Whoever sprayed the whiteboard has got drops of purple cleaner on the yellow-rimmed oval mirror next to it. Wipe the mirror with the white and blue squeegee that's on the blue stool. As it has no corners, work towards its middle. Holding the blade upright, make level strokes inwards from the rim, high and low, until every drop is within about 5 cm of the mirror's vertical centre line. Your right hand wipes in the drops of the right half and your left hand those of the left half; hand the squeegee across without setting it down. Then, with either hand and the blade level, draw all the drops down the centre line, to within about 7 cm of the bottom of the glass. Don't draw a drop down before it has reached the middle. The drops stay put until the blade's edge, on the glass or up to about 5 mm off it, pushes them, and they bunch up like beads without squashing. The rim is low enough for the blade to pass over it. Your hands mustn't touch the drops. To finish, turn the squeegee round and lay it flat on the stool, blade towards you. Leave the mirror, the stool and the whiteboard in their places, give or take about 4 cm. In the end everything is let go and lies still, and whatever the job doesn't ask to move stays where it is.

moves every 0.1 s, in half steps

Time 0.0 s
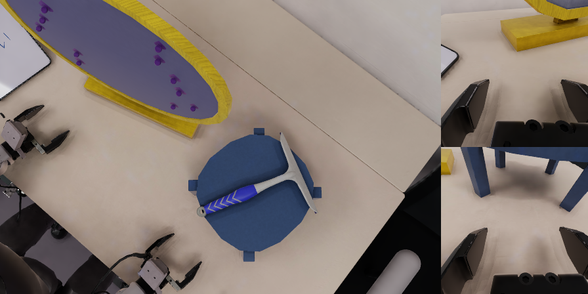C579 R482789249570529566570489430086e413771193 L400791329570526567568504427087e345776259

R505480501515498505500
R511462503528498512500
R516444507540498516493
R518438508542500520493
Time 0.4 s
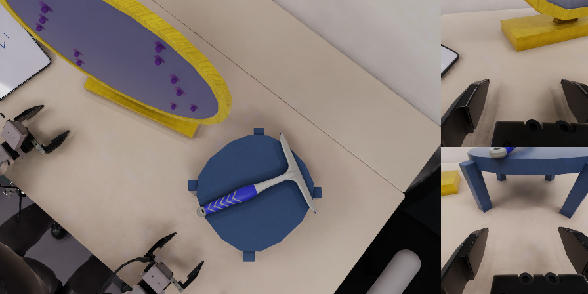C579 R484783250568523570571504430082e415771194 L400791329570526567568504427087e345776259

R519432512542502520489
R519426517540506521492
R520420530527518519486
R521418543515528517489
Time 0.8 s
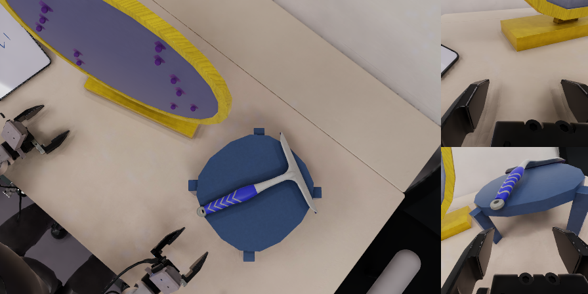C579 R488769255571514568564526428066e420773200 L400791329570526567568504427087e345776259

R511440547496532509488
R504466542480532502493
R499490533473528497493
R500496528473522493495
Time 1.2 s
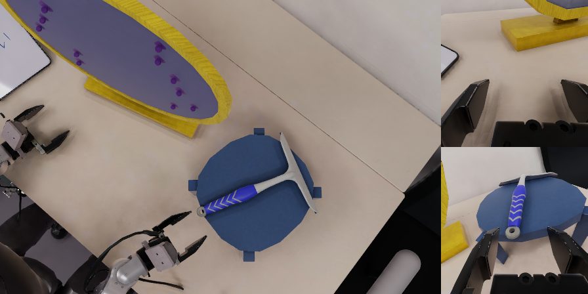C579 R490762262582519553550520416055e426775214 L400791329570526567568504427087e345776259

R500500521475518494500
R498498517484512496500
R498500517484510496500
R498500517484510493500
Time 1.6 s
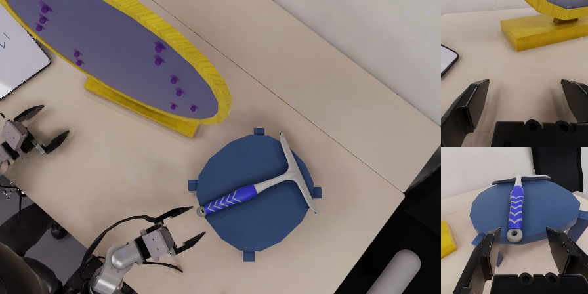C579 R490761265587521544543510410053e428774219 L400791329570526567568504427087e345776259

R498498520482512492500
R498498520483512494500
R497498515488508495500
R499500510494504497500
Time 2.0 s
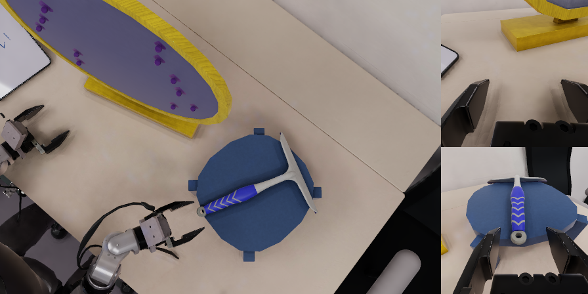C579 R490761267590522537538501407053e429773222 L400791329570526567568504427087e345776259

R499498505
R499496505
R499496505
R499496505
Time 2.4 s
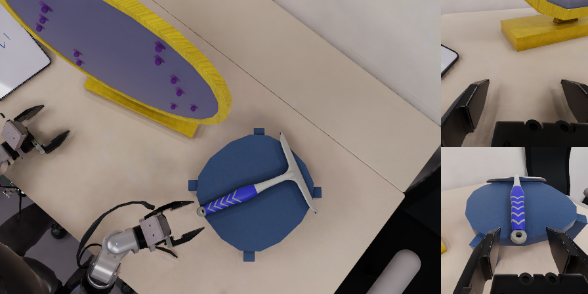C579 R490761267591522536537500407053e428773223 L400791329570526567568504427087e345776259

R499496505
R500498504
hold
hold
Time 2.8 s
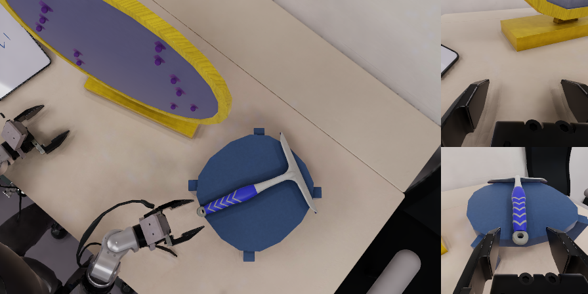C579 R490761267591521536537500407053e429773223 L400791329570526567568504427087e345776259

hold
hold
R517510509500500500494
R531520514500500500494
R530520512
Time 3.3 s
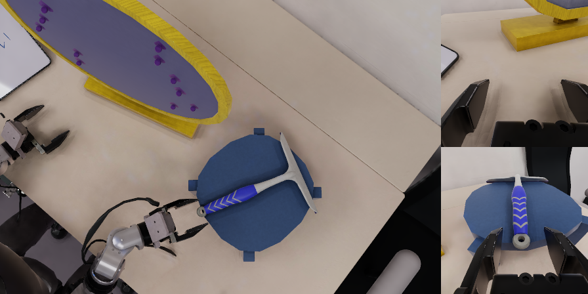C579 R493763269591522536537500407048e430773223 L400791329570526567568504427087e345776259

R527518510
R524514509
R524512509
R521510509
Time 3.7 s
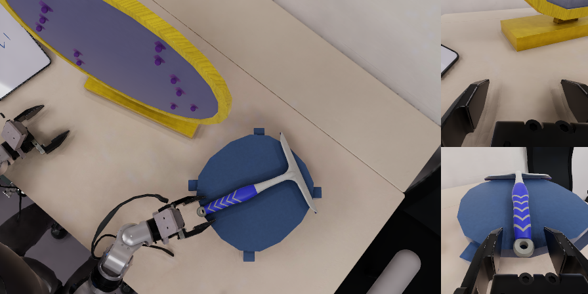C579 R497766271591522536537500407048e431772223 L400791329570526567568504427087e345776259

R517508506
R513504502
R513502502500500500492
R514500504500500500492
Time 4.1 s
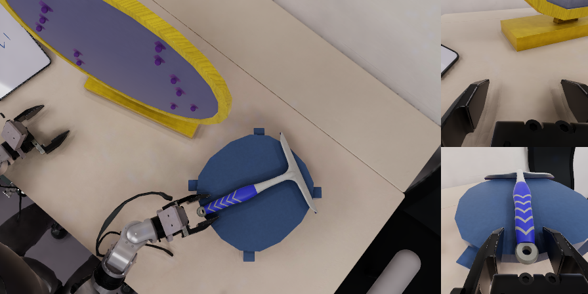C579 R498767272590522537538500407043e432772224 L400791329570526567568504427087e345776259

R518502503500502500495
R516502500
R511502498500502500493
R505502497500500500493
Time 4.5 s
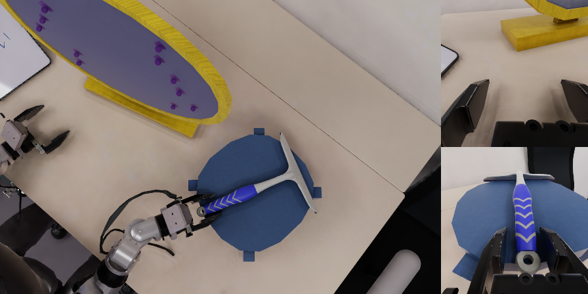C579 R500767273591521536537501407036e433771224 L400791329570526567568504427087e345776259

R502502496500500500495
R501502497
R502502496
R502502496
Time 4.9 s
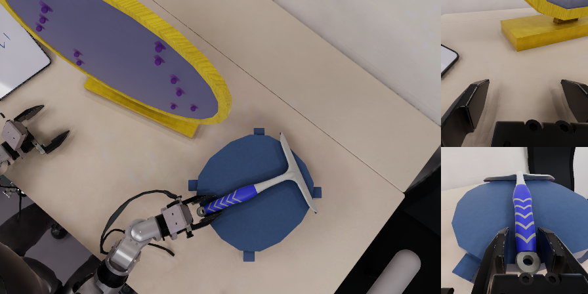C579 R500767273591521536537501407033e433771224 L400791329570526567568504427087e345776259

R501502497
R501502497498502501467
R501502497498500501467
R500502500498500501478
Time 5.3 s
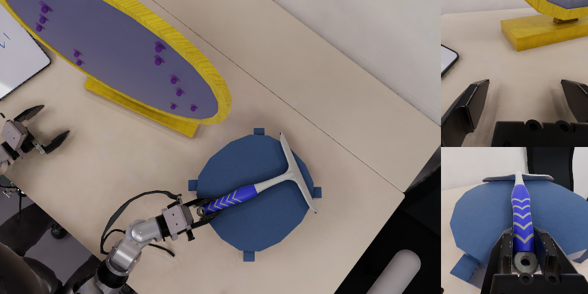C579 R501767272591521536537501407023e433771224 L400791329570526567568504427087e345776259

R500502500500500500478
R498502501501500502478
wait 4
R496460486495496496490
R492420470491490489490
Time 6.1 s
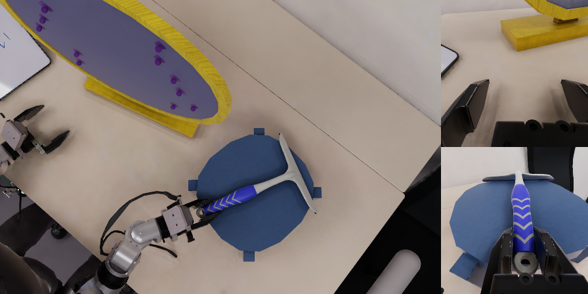C579 R500765271590523537538498408023e435770223 L400791329570526567569504427087e345776259

R500398461487482478490
R511394459486478469490
R517406465483474466490
R516416468483474466490
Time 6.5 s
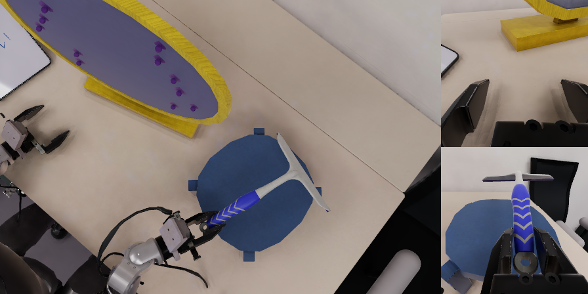C579 R503750264588513547548480415023e443766215 L400791329570526567569504427087e345776259

R516416468483474466490
R516414468484474465490
R515410470486474464490
R513410471488474463490
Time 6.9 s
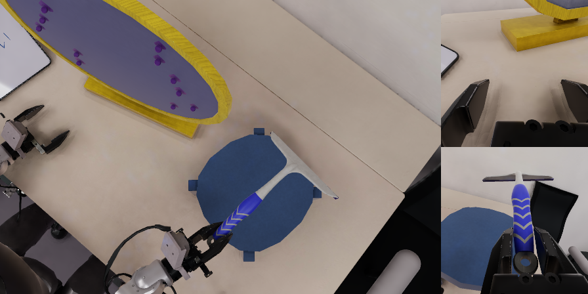C579 R505739259580506560556460428023e449757202 L400791329570526567569504427087e345776259

R515410470488474463490
R517406469487474461490
R516400468488476459490
R514400469487476457490
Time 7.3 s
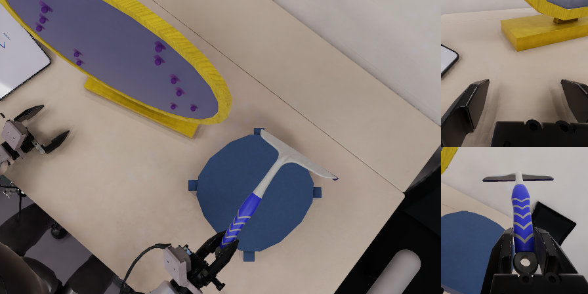C579 R507728255569500573560443443023e450748193 L400791329570526567569504427087e345776259

R511402471487478457490
R509402472487478457490
R505406474487478457490
R504410475485476455490
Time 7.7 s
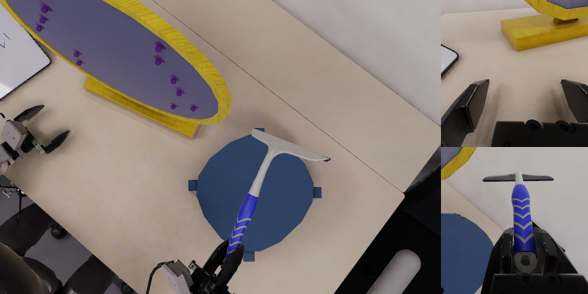C579 R508715252556495583554427459023e451741190 L400791329570526567569504427087e345776259

R500414479484476456490
R494414482484476456490
R491420489484478456490
R491428492483478459490
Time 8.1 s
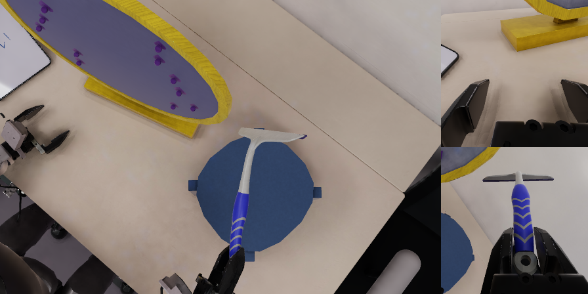C579 R508702251541492591540412474023e454733193 L400791329570526567569504427087e345776259

R487436498483478459490
R484444500481480460490
R478454510480482461490
R476462519478484462490
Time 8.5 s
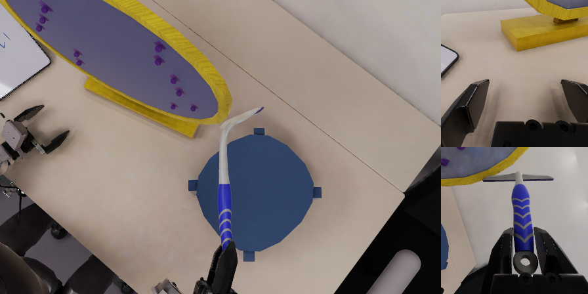C579 R503691253525492596520403487023e458724199 L400791329570526567569504427087e345776259

R482480520480488470490
R488496516484494481490
R494508510487498489490
R491494508493498488490
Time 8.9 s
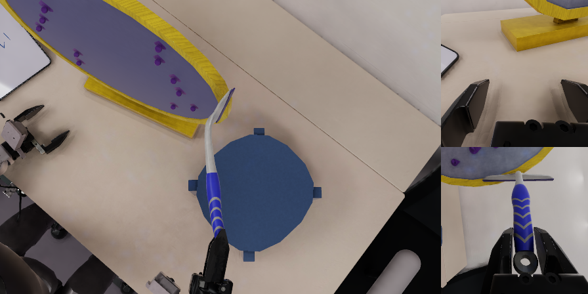C579 R501689257520499598510401497023e459720205 L400791329570526567569504427087e345776259

R488484507497496488490
R490488506498496489490
R491490505498498489490
R490488503499498491490
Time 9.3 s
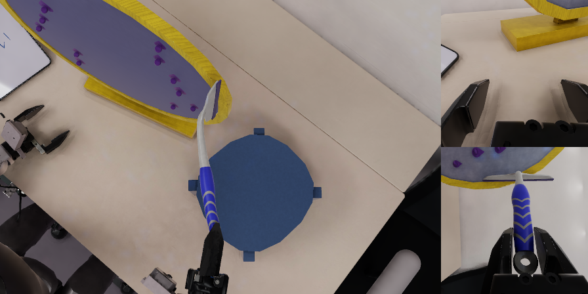C579 R499688259517501599504400500023e459718207 L400791329570526567569504427087e345776259

R493488500500498493490
R495488499
R499492494
R499492494
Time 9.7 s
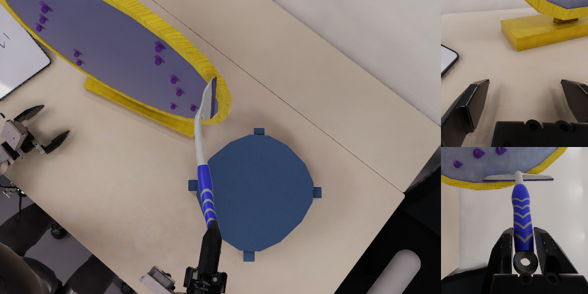C579 R498688260516502599503400501023e459717208 L400791329570526567569504427087e345776259

R499492494
R499490494
R499490494
R500492496
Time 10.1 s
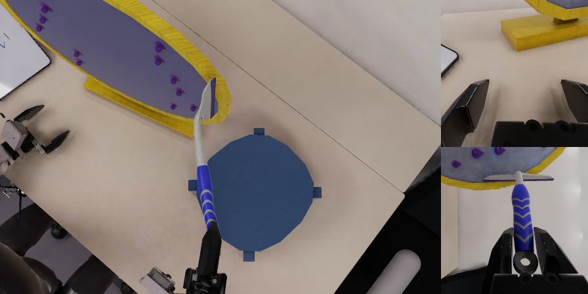C579 R498687259516501599502400500023e459717208 L400791329570526567569504427087e345776259

R499496498
hold
hold
hold
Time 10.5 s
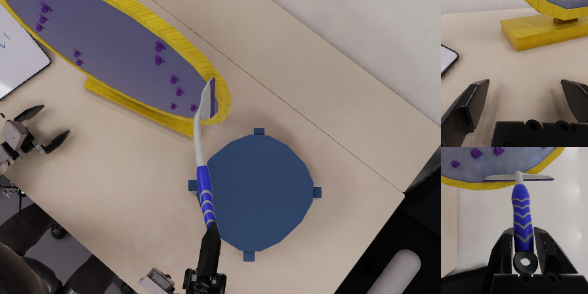C579 R498687259516500599502400500023e459718208 L400791329570526567569504427087e345776259

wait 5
R492498514502504499490
R484496528501506497490
R468492540501500497490
R456482544505492497490
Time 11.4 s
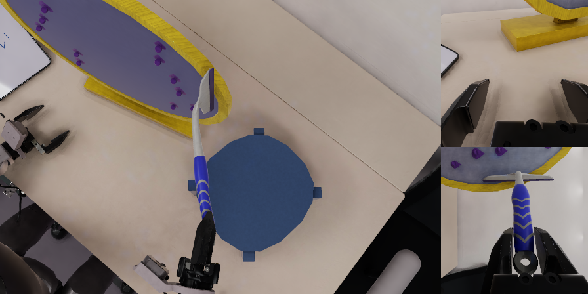C579 R495687264518501598500400501023e459720205 L400791329570526567569504427087e345776259

R449488544504488500490
R440492544503482501490
R431494549503478501490
R429494553503478501490
